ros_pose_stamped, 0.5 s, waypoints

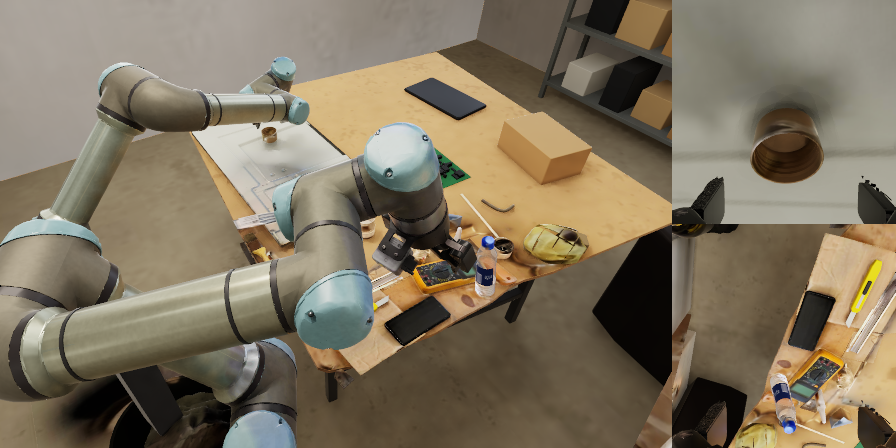R 368 -356 425, 46 0 -89, -1 100 0, 88. L 815 566 94, 12 49 -87, -97 26 1, 87. Camera -129 -574 993, 54 47 -69, 65 -76 0
right_pose: {position: {x: 0.3681, y: -0.3557, z: 0.4253}, orientation: {x: -0.003, y: 0.972, z: 0.001, w: 0.236}}
right_gripper: {position: 0.0876}
left_pose: {position: {x: 0.8155, y: 0.5663, z: 0.0941}, orientation: {x: -0.589, y: 0.765, z: 0.161, w: 0.204}}
left_gripper: {position: 0.0874}

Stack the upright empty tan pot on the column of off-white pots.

left_pose: {position: {x: 0.8189, y: 0.5667, z: 0.0484}, orientation: {x: -0.589, y: 0.765, z: 0.161, w: 0.204}}
left_gripper: {position: 0.0875}
